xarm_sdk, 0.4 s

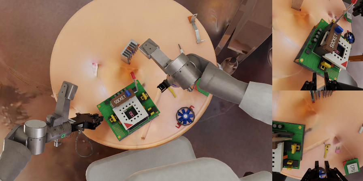R 368 -156 138, 14 7 -99, 40 -92 -1, 13. L 328 99 119, 11 -70 -71, -62 -61 50, 17. Camera 113 32 1304, 22 -7 -97, -30 -95 0
right.set_servo_cartesian([367.7, -155.9, 137.8, -179.6, -8.9, 23.3])
right.set_gripper_position(159)
left.set_servo_cartesian([327.5, 98.6, 119.0, 145.0, -29.9, -26.6])
left.set_gripper_position(203)

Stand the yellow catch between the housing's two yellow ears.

right.set_servo_cartesian([372.0, -185.5, 47.9, -179.3, -0.6, 24.5])
right.set_gripper_position(155)
left.set_servo_cartesian([327.7, 98.6, 119.2, 145.0, -29.8, -26.6])
left.set_gripper_position(196)
